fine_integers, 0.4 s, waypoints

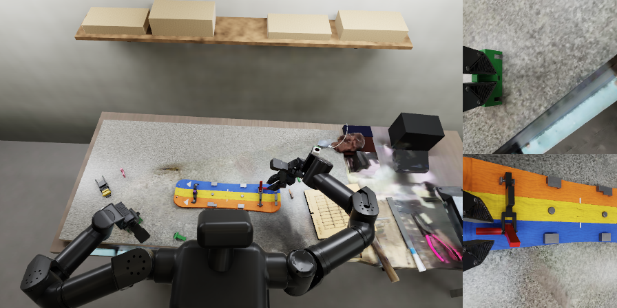R 467 -203 69, 1 49 -87, 100 -2 0, 23. L 249 446 42, 16 17 -97, -75 66 -1, 10. Camera -151 -37 1344, 53 2 -85, 5 -100 0
46685,-20275,6920,-19539,-19110,-5133,2285,24942,44608,4204,-11981,26616,1304,984

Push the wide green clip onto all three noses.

46679,-20272,6917,-19538,-19118,-5137,2382,24782,44621,6402,-12005,26623,1287,0
